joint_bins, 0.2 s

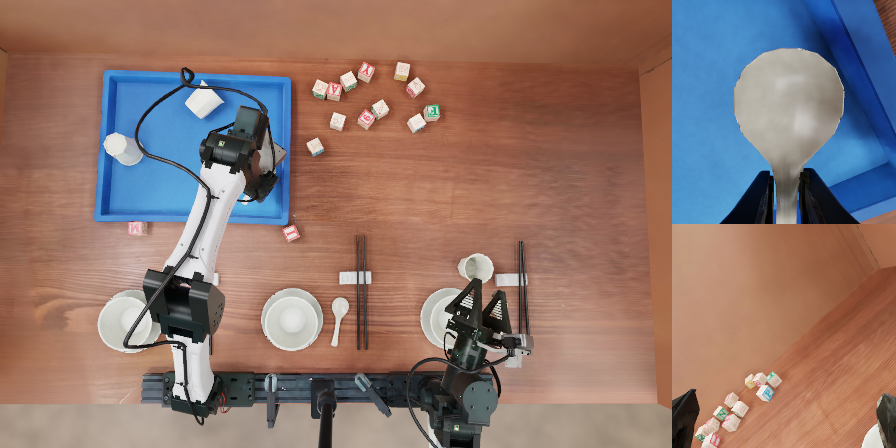R joints -4 0 1 1 15 39, 234 -309 201, 94 -33 1, -25 -73 -63, 91. L joints -12 139 122 -75 -1 22, 454 154 58, -2 1 -100, -56 -83 0, 13. Camera 296 -4 940, 8 -3 -100, 2 -100 3

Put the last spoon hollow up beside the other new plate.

128 128 128 128 128 128 255 129 117 121 121 128 124 0
